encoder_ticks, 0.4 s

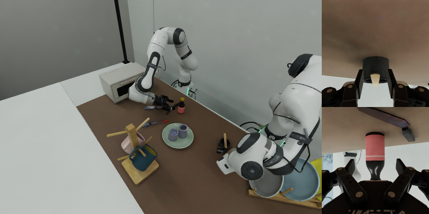R joints -8 26 16 -113 35 85 32, 375 -182 74, -74 54 -40, -59 -80 1, 81. L joints -6 15 -3 -119 -25 96 -26, 404 273 49, -59 -39 -70, 55 -84 0, 39. Camera 993 370 787, -49 -56 -66, -75 66 0
1958,2346,2229,767,2452,3012,2416,81,1980,2213,2017,694,1762,3139,1747,39

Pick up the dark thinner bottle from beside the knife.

1967,2338,2233,740,2462,3032,2411,82,1980,2213,2017,694,1762,3139,1747,40
